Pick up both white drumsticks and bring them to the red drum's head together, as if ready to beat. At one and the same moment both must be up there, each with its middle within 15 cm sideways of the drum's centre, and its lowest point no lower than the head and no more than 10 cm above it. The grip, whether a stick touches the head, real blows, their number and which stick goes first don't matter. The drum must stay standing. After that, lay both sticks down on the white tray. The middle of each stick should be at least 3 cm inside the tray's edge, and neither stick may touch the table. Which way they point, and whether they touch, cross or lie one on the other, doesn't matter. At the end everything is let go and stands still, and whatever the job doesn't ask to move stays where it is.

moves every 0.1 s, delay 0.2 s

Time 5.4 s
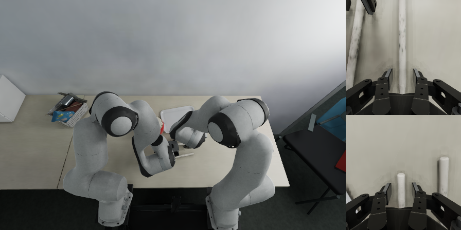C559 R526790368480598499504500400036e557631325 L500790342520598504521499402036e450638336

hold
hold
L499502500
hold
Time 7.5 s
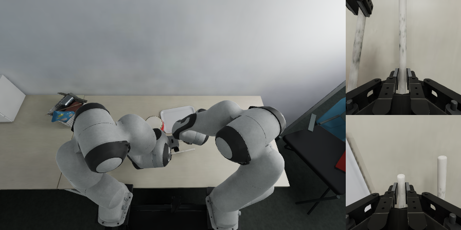C559 R526773369479598500505501400013e561622308 L499773346521598505521501402013e447622305

R494473524499497499490 L485486521
R496487518 L490491512
R495490521499498500490 L487490517
R493491526499497500490 L483489522
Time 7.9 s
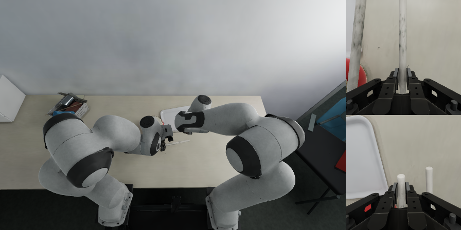C559 R524757378479598499509501400013e565618299 L491764356520598505521500402013e437618295

R491493533499497500490 L479489528
R492497534499497500490 L480490527
R492501532500497500490 L481492525
R491502532499497500490 L480493526
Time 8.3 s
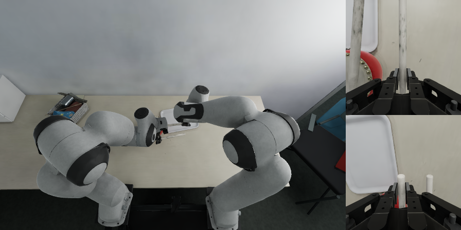C559 R521754389479598498513500401013e564620305 L484761366520598505521500402013e434618295

R492503530499497499490 L481494525
R493502526 L485494521
R495502520500498500490 L488495515
R497501509 L494497508
